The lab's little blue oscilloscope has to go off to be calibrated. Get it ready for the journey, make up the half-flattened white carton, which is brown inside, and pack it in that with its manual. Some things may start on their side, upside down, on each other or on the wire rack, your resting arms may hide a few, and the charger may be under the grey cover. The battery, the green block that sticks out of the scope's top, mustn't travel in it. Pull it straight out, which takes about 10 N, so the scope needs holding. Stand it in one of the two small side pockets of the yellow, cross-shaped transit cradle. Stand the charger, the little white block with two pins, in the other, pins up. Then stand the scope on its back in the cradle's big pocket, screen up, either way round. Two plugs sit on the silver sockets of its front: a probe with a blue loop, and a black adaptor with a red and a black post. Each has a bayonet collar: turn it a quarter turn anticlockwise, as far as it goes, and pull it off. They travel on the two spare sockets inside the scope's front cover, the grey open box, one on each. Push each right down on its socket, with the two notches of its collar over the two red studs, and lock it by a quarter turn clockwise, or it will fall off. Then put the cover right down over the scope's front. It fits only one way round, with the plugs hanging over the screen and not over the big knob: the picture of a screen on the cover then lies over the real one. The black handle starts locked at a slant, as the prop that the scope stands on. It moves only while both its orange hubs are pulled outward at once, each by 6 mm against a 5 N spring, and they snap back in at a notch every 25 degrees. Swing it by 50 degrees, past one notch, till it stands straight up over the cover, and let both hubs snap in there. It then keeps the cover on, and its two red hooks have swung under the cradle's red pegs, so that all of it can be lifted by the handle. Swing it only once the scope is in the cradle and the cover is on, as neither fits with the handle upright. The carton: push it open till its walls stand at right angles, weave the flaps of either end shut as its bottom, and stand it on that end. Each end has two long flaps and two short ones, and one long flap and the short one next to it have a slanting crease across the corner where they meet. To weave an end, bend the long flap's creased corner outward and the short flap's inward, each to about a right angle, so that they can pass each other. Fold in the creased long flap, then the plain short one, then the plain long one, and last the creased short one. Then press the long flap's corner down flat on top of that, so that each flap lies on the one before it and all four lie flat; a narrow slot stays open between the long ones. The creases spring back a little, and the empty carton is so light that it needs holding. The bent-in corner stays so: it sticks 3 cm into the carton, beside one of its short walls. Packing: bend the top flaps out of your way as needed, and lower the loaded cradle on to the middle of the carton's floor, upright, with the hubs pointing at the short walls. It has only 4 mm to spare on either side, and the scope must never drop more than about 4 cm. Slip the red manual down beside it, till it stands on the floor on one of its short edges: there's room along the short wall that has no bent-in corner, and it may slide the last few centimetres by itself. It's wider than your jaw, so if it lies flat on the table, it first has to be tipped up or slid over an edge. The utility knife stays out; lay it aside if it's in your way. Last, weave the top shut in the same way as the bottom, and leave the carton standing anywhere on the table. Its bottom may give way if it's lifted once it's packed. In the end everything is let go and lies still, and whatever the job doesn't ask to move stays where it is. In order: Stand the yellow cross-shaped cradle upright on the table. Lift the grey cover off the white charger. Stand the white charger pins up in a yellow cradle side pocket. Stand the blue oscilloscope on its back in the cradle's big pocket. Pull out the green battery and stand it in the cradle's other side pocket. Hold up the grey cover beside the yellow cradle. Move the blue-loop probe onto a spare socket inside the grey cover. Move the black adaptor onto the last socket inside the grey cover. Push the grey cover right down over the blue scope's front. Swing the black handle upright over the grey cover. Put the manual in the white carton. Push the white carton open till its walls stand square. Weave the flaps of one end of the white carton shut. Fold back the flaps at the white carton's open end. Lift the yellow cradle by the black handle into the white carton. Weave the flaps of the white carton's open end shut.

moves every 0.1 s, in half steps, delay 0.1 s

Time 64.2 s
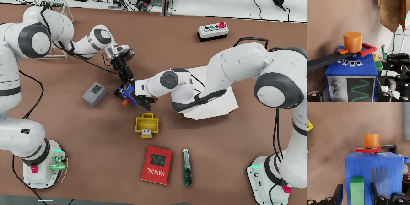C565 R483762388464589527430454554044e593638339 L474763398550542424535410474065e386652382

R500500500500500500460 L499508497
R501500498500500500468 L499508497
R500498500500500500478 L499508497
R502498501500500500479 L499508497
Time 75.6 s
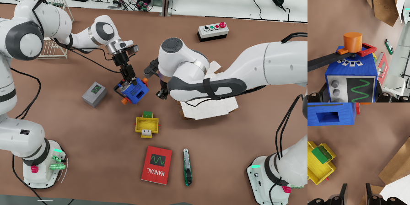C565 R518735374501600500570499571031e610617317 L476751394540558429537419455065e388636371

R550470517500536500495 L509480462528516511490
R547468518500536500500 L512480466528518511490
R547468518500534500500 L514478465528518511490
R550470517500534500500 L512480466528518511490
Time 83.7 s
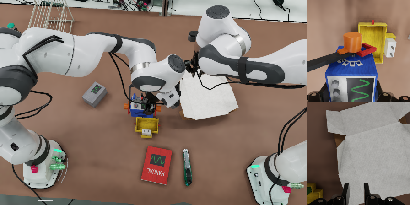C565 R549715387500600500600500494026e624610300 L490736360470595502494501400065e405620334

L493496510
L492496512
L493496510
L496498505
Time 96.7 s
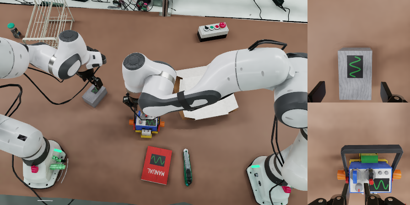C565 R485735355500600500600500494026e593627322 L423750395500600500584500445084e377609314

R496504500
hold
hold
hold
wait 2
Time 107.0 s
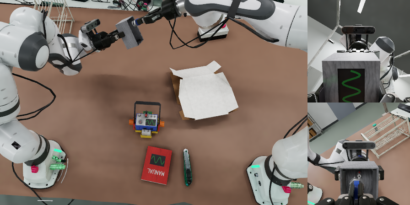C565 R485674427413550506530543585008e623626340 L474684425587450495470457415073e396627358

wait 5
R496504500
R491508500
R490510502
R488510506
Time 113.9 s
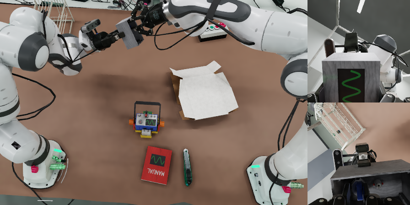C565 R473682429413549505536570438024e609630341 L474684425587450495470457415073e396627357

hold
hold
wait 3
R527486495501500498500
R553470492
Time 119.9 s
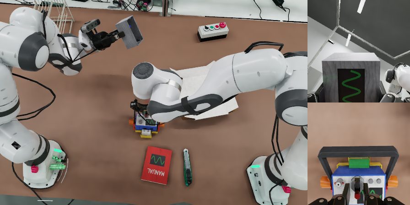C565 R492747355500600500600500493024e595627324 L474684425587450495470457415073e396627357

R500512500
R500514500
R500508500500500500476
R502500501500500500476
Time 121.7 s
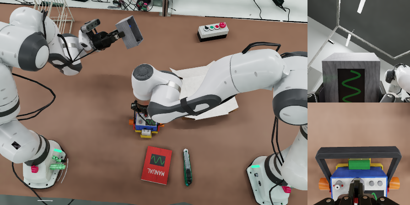C565 R492749355501600500600499505009e594627325 L474684425587450495470457415073e396627357

R499500502499414502491
R498500504499416502491
R499500502500416500491
R498500499500416500491
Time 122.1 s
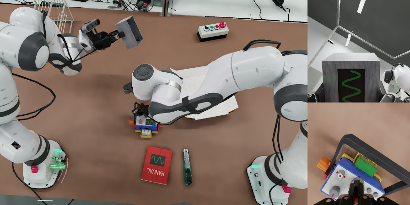C565 R492749355500600500582500558009e595628327 L474684425587450495470457415073e396627357

R497500501500416500491
R497500501500414500491
R497500501500414500491
R498500499498416499491
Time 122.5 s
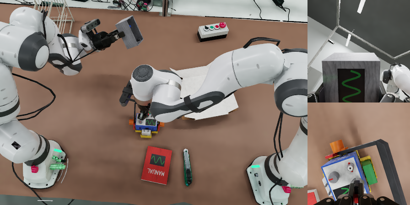C565 R492749355500600501522499598009e597629330 L474684425587450495470457415073e396627357

R499500502497454501491
R497502501499490502491
R496456503
R497410505501502503491
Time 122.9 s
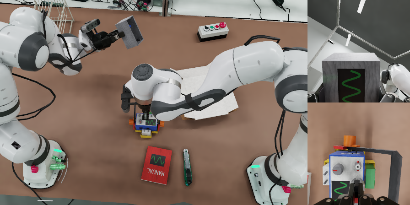C565 R492748355500600500502500600009e598629331 L474684425587450495470457415073e396627357

R500378524499506511491
R505390536499508517491
R506410549499510522491
R504410548498512523491
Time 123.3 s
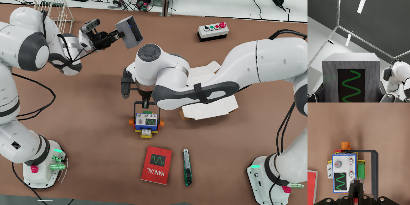C565 R492725361491600501507500600009e606621324 L474684425587450495470457415073e396627357

R501402545498512523491
R502404547498512523491
R501412558498512528491
R500414562497512530491
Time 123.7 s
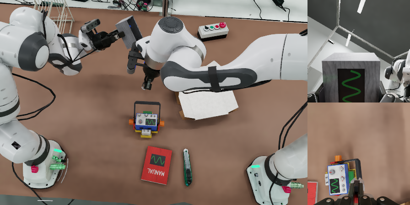C565 R492702374471596502517504598009e614616317 L474684425587450495470457415073e396627357

R501420567496514531491
R501422569494516532491
R501430573493516534491
R502438576493514534491
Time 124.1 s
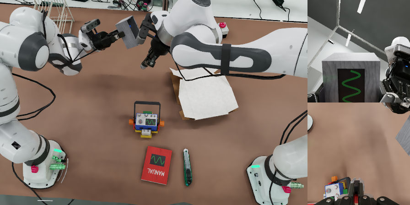C565 R492685389450587503527513595009e618613314 L474684425587450495470457415073e396627357

R501454569494512532491
R500464562493512530491
R497478545493508523491
R498486552493508525491
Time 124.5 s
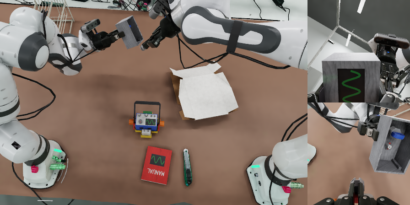C565 R493677402433575504531523592009e620614317 L474684425587450495470457415073e396627357

R497490563491510529491
R500496551494506522491
R498506541494504517491
R493506534493506519491
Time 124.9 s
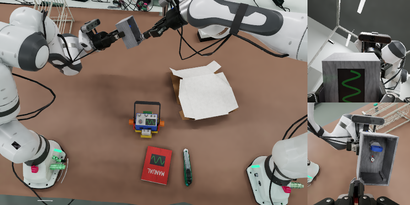C565 R493676412424564504532532589009e621616323 L474684425587450495470457415073e396627357

R497512543495508520491
R503514537495504515491
R494506522497502512491
R489506515498502508491
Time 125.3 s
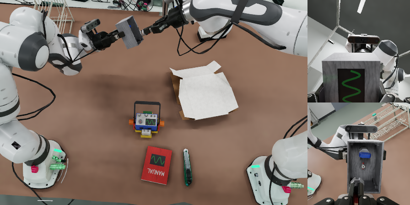C565 R492678419416555504531540586009e623619329 L474684425587450495470457415073e396627357

R490510517499504506491
R490510515497502505491
R490506513497502505491
R491508514497502505491
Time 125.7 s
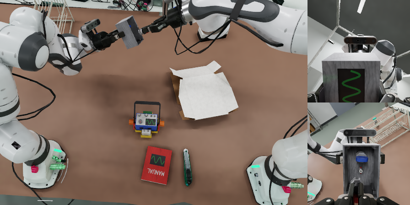C565 R491679421415552505530542585009e623620332 L474684425587450495470457415073e396627357

R491508514499502506491
R494506508
R497502505
hold
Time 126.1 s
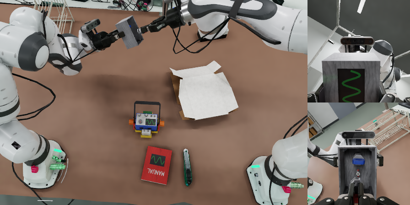C565 R490681423413550505530544585009e623622335 L474684425587450495470457415073e396627357

hold
hold
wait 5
R495504502
R490508502
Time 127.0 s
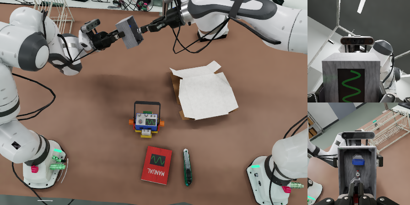C565 R489681423413549505530544585009e623622335 L474684425587450495470457415073e396627357

R488508501
R488506501
R488506503
R489506504
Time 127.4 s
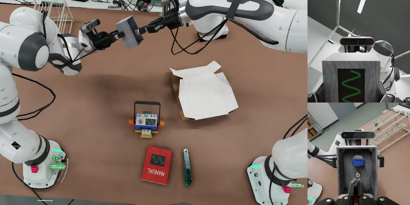C565 R487682423413549505530544585009e622623337 L474684425587450495470457415073e396627357

R489508504
R489506504
R490506502
R488508503
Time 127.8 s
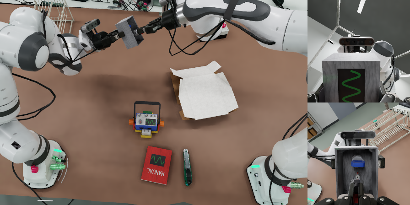C565 R485684423413549505530544585009e621625338 L474684425587450495470457415073e396627357

R489508504
R488506503498502499491
R489508504
R488506501
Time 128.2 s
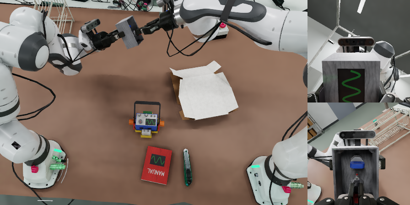C565 R483685423413549505531545584009e620626340 L474684425587450495470457415073e396627357

R490506502
R489508504
R489508504
R488506503
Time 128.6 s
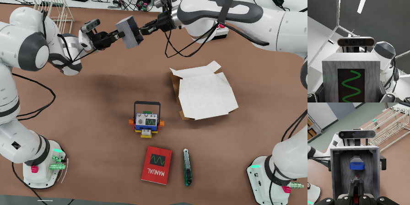C565 R481686424413549505531545584009e619627341 L474684425587450495470457415073e396627357

R488506503
R488506503
R490508502
R490508502
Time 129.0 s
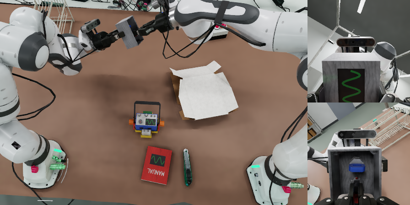C565 R478688424413549505530545584009e617629342 L474684425587450495470457415073e396627357

R488506503
R488506503
R488508503
R490508502
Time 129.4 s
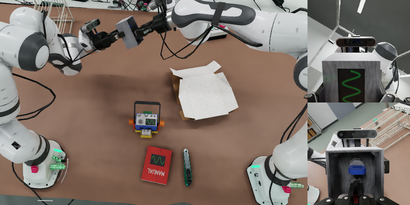C565 R476689424413549505530545584009e616630343 L474684425587450495470457415073e396627357

R490508502
R495506502
R496504500 L501498498
R500500500 L504496497
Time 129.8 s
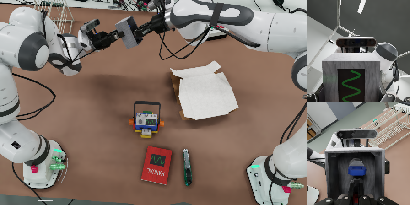C565 R475689424413549505531545584009e615630344 L473684426587450495470457415073e396627358

L504496497
L504498497
L502498496
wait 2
R498502499466518502491
R498502499434538504491
R497502501423544503491
R499502502425544504491
R499502502425542504491
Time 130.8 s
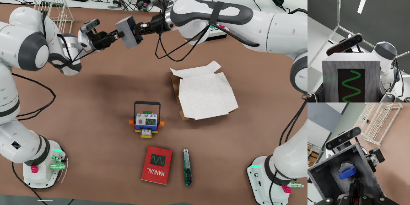C565 R475689424413549505546577544009e614629342 L473684426587450495470457415073e396627358

R499502502423542503491
R500502500424542502491
R498502499426544503491
R498502499426544503491
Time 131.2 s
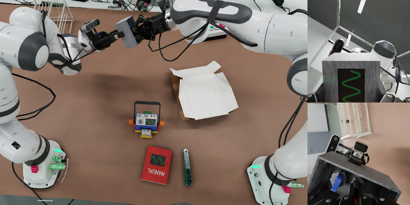C565 R475689424413549505547586479009e612629340 L473684426587450495470457415073e396627358

R498502499423544503491
R500502500457524502491
R499502502491504500491
hold
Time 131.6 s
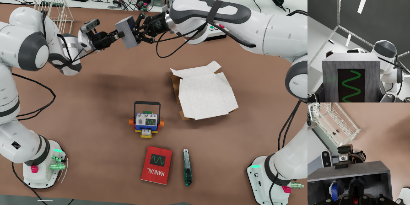C565 R475689424413549505536570438009e610628338 L474684425587450495470456415073e396627358

hold
R498504504
R498504504
R498504504
R499504502
R499504502
R499504502
R499504502500502500515
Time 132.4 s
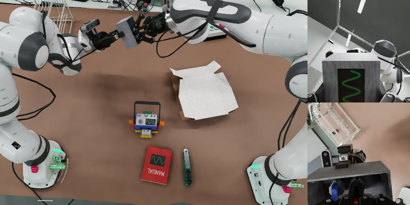C565 R475689424413549505536570438009e610628338 L474684425587450495470456415073e396627357

R499504502500502500515
R499504502500500500515
R498500499500498500506 L498504504
L498502504
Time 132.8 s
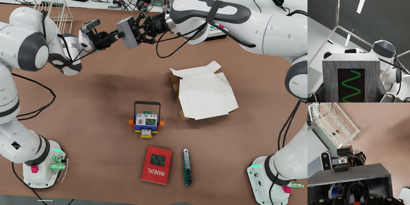C565 R475689424413549505535569437024e610628338 L474684425586450494469457415073e396627357

L498502504
hold
hold
hold
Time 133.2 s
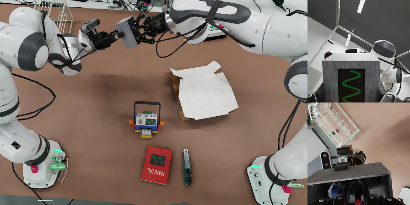C565 R475689424413549505536570438024e610628338 L474684425586450495470457415073e396627357

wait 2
R526484497
R551468495503500499500
R570458491
R563460474510492494500
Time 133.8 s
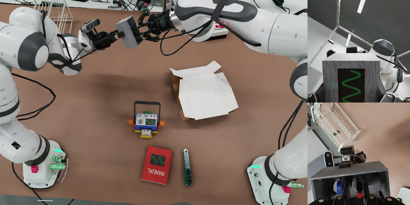C565 R482685424413549506536570438024e613625335 L474684425587450495470457415073e396627357

R552468465516486490500
R530480474512490493500
R530480470515488492506 L507514481504500515490
R533482463522480486506 L513526462510500531490
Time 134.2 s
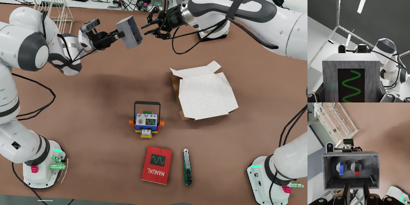C565 R491678419416554504544573448025e618618325 L474685425587451495471456415073e395626356

R545468452526478483507 L514528447512498539490
R545466451527478484500 L511522448512496535490
R542484453527478486505 L513532449511498534490
R541492455525476485500 L516532448511500534490
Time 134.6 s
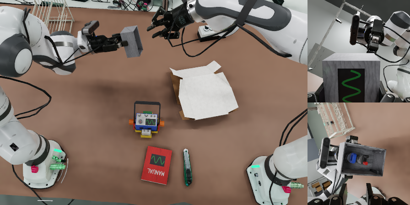C565 R498672410421562502559576471033e620613314 L477691416597475493483457411073e389618345

R542494453525476485505 L514528451512500536490
R542500453523476484500 L511528450512498536490
R542510453523476484506 L511530448512500536490
R541516455523474484500 L514532447512500535490
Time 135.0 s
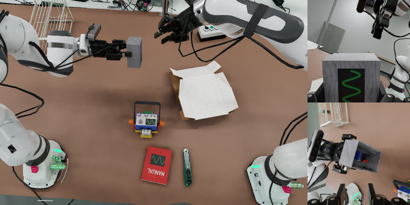C565 R506671400429570500570571497039e622610303 L480697407600501493494462408073e381612333

R541524455522472486506 L514530451512502535490
R542528453522472486500 L511530452512502536490
R542534453522472486505 L511528452512502536490
R540534453520472485500 L510528451510502536490
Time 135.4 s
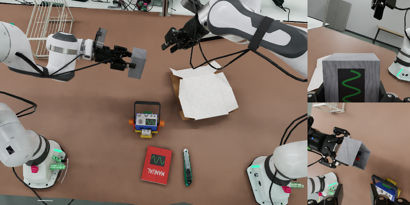C565 R514676391437577499575562523045e623609294 L483704397596527493502469405073e373610323

R540540453519470487500 L511532450510504536490
R540542457519470487500 L510532451512506536490
R542546458517472488500 L511528454511506534490
R539546454517472488500 L510528456511504534490
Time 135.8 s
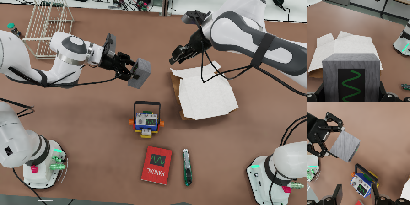C565 R522684382445584497573549548048e625609286 L486710387586551493506477403073e370609317

R524530472511482492500 L504516473508502521490
R524532474511482492500 L504516473505504522490
R528540469511476490500 L502522468507506528490
R528540469508482493500 L505520471507504523490
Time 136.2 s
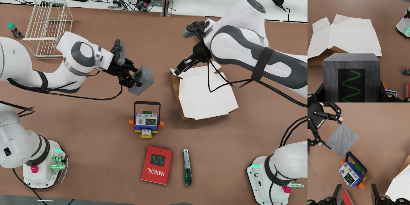C565 R529693374453588496565538566048e626610280 L487716380573568493506484402073e371609314

R526538473510482494500 L507516470508502521490
R527544471511476492500 L502522472506506525490
R527548471509480491500 L504520473506504525490
R524544474510482494500 L507518475507504523490
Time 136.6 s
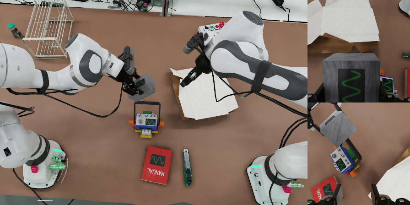C565 R534702368459591495557530576048e627610277 L490719373561579494506488401073e373609312

R526548473510478494500 L502522477508506526490
R526556473508480493500 L507520472506506525490
R525556476508482493500 L507516477505504522490
R523556475508480493500 L503518475505504522490
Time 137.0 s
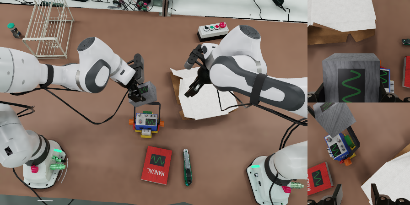C565 R538711363464593494548524585048e628611275 L490723368549587495504492400073e376609312

R524564472506480492500 L507518472506506525490
R523566475505480494500 L508518473506506525490
R522566477505480494500 L506518478504506524490
R522566477507480494500 L507516477505506522490
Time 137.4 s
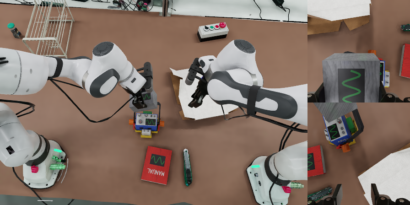C565 R544725357471595493534517593048e628610275 L492728361532595496501496400073e380609312

R514544484504488495500 L505510485504504515490
R514542484504488495500 L505510485504504515490
R517552482504482495500 L502516481504506520490
R525572476505480494500 L507518472504506524490
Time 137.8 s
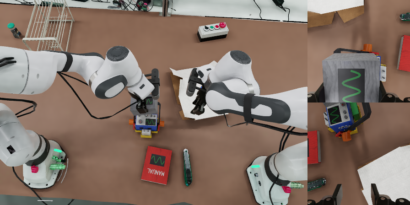C565 R546733354475596493525514596048e627610278 L492730358521598497498498400073e384610314

R514548484504488495500 L510510485504504515490
R513540486504488495500 L504510491502504514490
R515544483504484495500 L500514487502504514490
R518554480504486495500 L504516482504504515490
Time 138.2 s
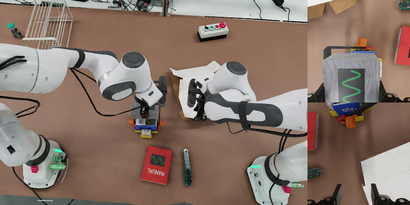C565 R550743350479598493514510598048e626610282 L493733353509600498496499400073e388611317

R514542489504490497500 L509512486504504511490
R510526494502492496500 L502508492502504510490
R507516494 L502512496501502507490
R503506499 L501516498
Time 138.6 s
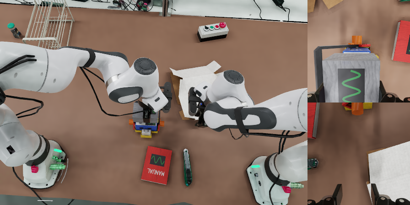C565 R552751347482598493507508599048e624609286 L494736350501600499494499400073e393612320

L501520498503502504490
L501516498
L502514496
L503512499502502501490
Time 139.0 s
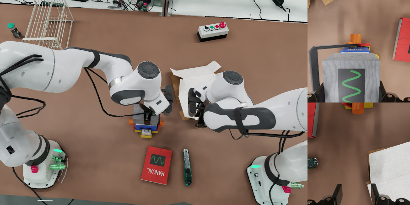C565 R552751347482598493507508599048e624609286 L494739350499600500494500400073e395613322

L501514498
L503510499
L502504501
hold
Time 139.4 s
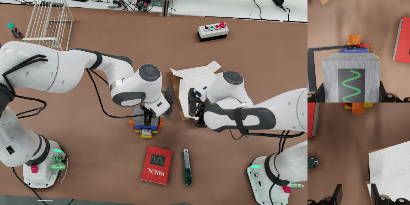C565 R553751347483598493507508599048e624609286 L495742349498600500493500400073e396614323

hold
hold
hold
hold
hold
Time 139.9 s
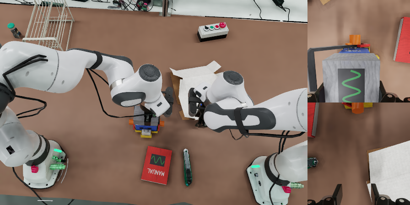C565 R553751347483598493507508599048e624609286 L494742350499600501493500400073e397614323

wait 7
L500506500
L500512500
L503512499
L504514500
L504514500
L502512501
